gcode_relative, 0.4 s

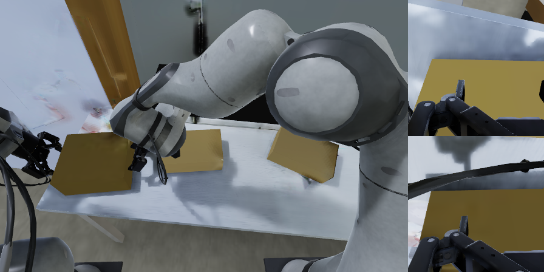R 394 228 55, -5 58 -82, -100 -9 -1, 87. L 373 461 55, 4 -41 -91, 100 9 0, 88. Camera -6 3 711, 61 -5 -79, -2 -100 4

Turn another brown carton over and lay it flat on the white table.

T1 G91 G1 X-0.1 Y5.9 Z15.1 A0.6 B0.1 C0.3 S87.1
T2 G91 G1 X0.7 Y-6.1 Z14.6 A-0.6 B0.2 C-0.1 S87.6
